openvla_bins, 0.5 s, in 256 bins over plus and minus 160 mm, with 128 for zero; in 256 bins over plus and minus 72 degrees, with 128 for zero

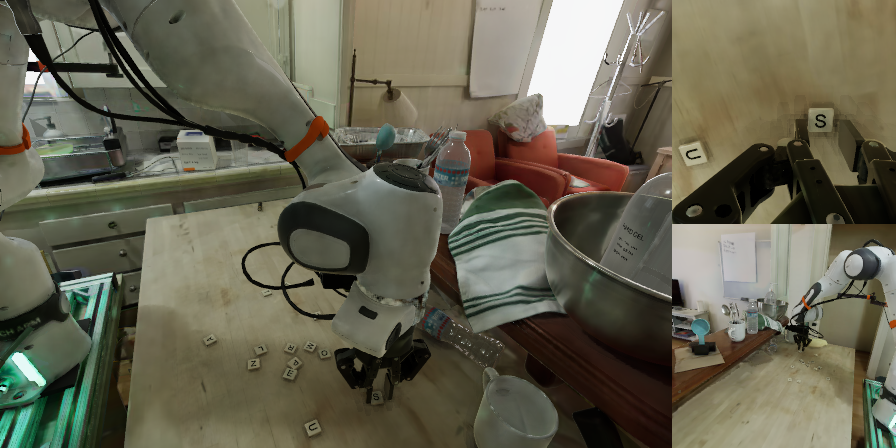R 63 254 497, -3 89 46, 98 -5 17, 29. Camera 477, 3 -89 -46

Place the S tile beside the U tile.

128 135 133 128 127 128 85
